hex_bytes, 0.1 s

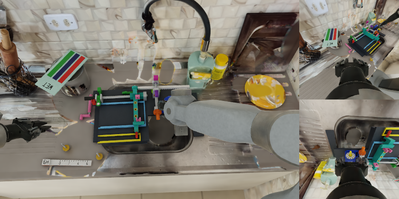R 89 848 445, -3 86 51, -100 0 -6, 72. L -376 790 326, 37 79 49, 80 0 -60, 22. Camera 952, 0 88 48, 100 0 0

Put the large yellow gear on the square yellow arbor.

81F7E676581C7F180F39E800800800800800800C94
